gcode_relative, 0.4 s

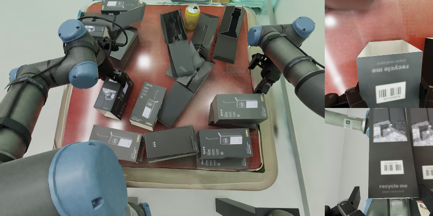R 485 -263 108, -85 53 2, -2 1 -100, 87. L 552 301 80, -7 -22 -97, -27 -94 23, 68. Camera 185 105 867, 32 1 -95, 1 -100 0

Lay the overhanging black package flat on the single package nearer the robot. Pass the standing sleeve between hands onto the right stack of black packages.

T1 G91 G1 X0.0 Y0.0 Z0.0 A0.0 B0.0 C0.0 S87.4
T2 G91 G1 X-13.7 Y-16.9 Z69.4 A0.0 B0.2 C5.6 S28.7
